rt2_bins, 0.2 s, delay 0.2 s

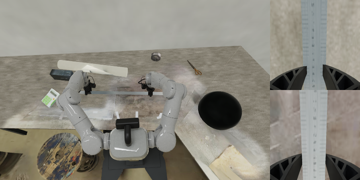R 455 -190 24, 0 0 -100, 100 -7 0, 31. L 491 363 27, 0 -1 -100, -100 6 0, 31. Camera -140 -47 1257, 46 0 -89, -4 -100 -2

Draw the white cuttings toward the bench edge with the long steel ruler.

0 134 128 124 128 128 128 255 134 127 123 128 128 128 255
